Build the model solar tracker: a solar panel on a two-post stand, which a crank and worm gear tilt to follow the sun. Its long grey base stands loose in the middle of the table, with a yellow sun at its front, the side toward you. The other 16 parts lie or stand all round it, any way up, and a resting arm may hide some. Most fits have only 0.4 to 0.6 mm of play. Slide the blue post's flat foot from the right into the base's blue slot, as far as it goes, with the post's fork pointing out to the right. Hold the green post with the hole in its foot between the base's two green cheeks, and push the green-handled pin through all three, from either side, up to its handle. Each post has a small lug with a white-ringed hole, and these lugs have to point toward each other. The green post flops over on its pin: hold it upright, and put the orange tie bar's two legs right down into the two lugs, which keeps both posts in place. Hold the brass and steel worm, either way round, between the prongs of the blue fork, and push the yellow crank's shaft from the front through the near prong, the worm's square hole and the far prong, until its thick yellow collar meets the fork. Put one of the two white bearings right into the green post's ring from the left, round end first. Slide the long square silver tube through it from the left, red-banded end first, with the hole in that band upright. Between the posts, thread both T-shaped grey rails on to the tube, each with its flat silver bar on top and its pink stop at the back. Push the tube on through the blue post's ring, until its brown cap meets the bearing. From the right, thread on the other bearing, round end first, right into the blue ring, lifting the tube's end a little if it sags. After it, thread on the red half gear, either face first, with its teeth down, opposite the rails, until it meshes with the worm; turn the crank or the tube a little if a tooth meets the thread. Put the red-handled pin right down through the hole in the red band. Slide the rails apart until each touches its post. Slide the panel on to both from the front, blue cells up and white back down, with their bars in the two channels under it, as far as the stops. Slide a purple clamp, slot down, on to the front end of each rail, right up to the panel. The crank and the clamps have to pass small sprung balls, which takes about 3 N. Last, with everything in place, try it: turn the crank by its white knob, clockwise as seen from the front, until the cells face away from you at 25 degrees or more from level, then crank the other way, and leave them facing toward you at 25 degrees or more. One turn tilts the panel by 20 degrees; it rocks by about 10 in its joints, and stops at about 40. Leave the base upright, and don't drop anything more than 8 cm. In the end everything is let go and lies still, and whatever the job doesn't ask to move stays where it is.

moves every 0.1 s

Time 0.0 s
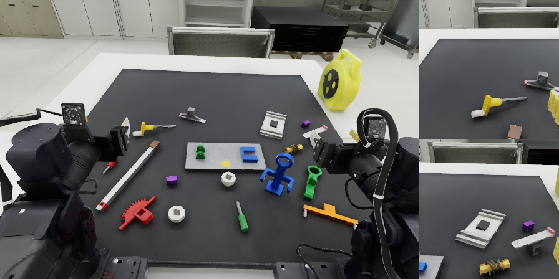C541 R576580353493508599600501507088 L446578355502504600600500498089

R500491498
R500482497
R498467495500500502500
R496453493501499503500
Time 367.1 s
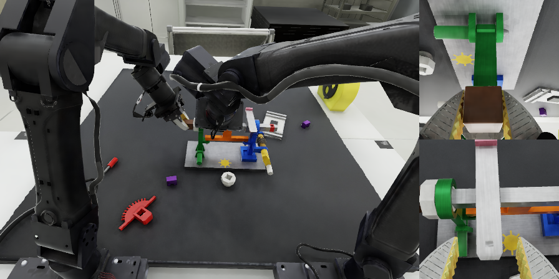C541 R509587366500576565600504495039 L490601380555584497502502600022

R497507471494513506505
R499514473494516506522
R501522471492518504522
R501524475492516503511
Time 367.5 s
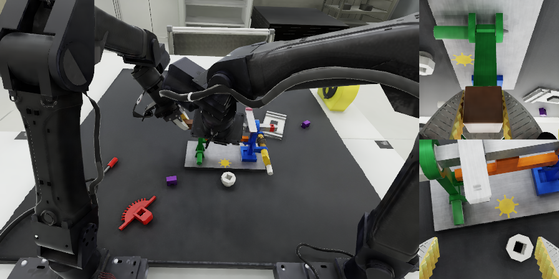C541 R510590356506581559598506481063 L490601380555584497502502600022

R502531478492517502500
R506537478492519501500
R505536480493516500500
R509539485494515499500
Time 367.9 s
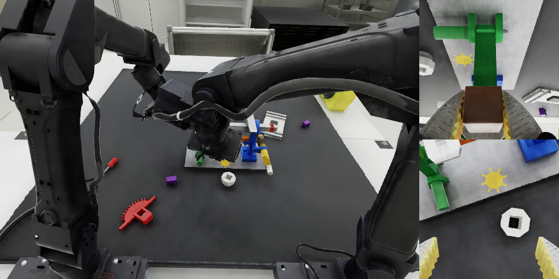C541 R510597351514584552593507465063 L490601380555584498502502600022

R513540489494513498500
R517543490494511496500
R517542492494509495500
R516534493495507495500
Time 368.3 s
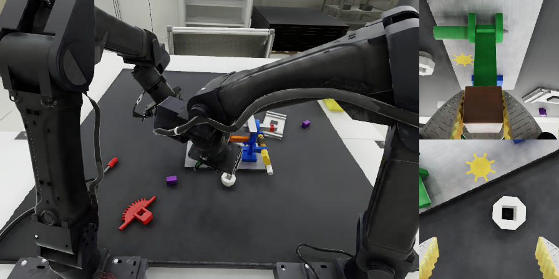C541 R512605350518586548590505456063 L490601380555584498502502600022

R515530495496505496500
R516527498497504496500
R517527499497503495500
R517526498497503495500
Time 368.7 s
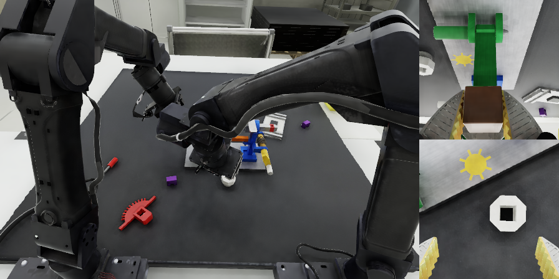C541 R513609350519586547588506454063 L490601380555584498502502600022

R517525498497502495500
R517524498496502495500
R517525498496502494500
R516523497496502494500
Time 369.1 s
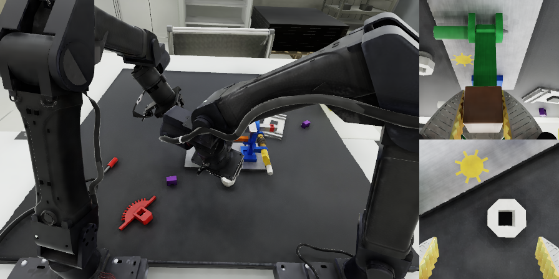C541 R514611351519586547588507452063 L490601380555584498502502600022

R515521496496501494500
R514518495497501495500
R513517495497501495500
R513516495497501495500
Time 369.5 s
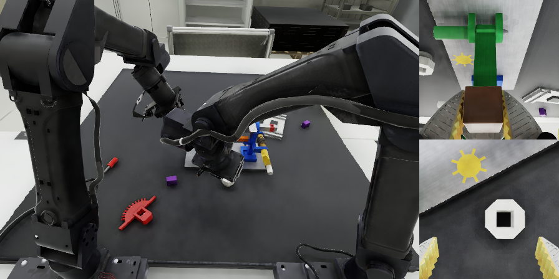C541 R514613351520586547588506452063 L490601380555584498502502600022

R513516495497501495500
R511513497497501496500
R507508498498500497500
R502503499
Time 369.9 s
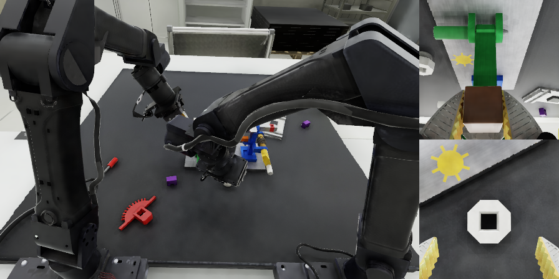C541 R517616350524586544587501451063 L490601380555584498502502600022

hold
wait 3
R502508503
R504514506500501500500
R506515506
